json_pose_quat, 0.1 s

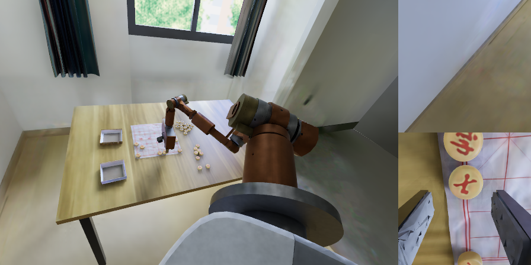R 547 -694 42, 1 1 -100, 70 -71 0, 33. L 610 472 -73, 65 2 -76, 2 -100 -1, 84. Base. Head -62 45. Camera 140 -46 778, 27 -74 -61, -87 -47 17
{"right": {"position": [0.547, -0.694, 0.042], "rotation": [0.001, -0.925, -0.379, -0.004], "gripper": 0.033}, "left": {"position": [0.610, 0.472, -0.073], "rotation": [0.007, -0.939, -0.007, -0.344], "gripper": 0.084}, "base": [0.000, 0.000, 0.000], "head": [-1.076, 0.785]}

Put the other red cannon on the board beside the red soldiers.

{"right": {"position": [0.507, -0.727, 0.045], "rotation": [0.001, -0.962, -0.272, -0.004], "gripper": 0.032}, "left": {"rotation": [0.006, -0.939, -0.007, -0.344], "gripper": 0.083}}
